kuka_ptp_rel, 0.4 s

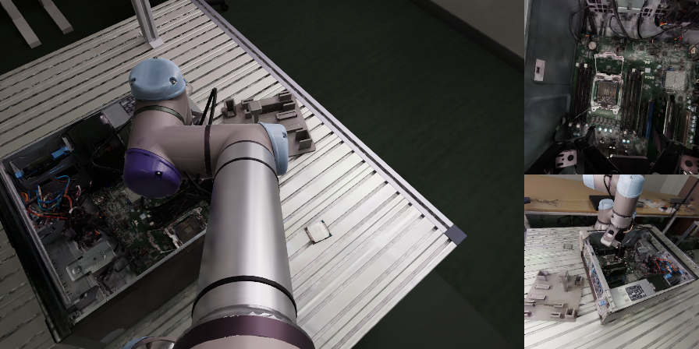R joints 54 -100 129 -119 -90 48, 375 -109 127, -1 1 -100, 99 11 -1, 83. Camera -10 5 824, 38 -31 -87, -62 -79 1

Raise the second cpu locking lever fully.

PTP_REL {A1 -0.08, A2 -0.03, A3 0.22, A4 -0.48, A5 -0.01, A6 0.62}
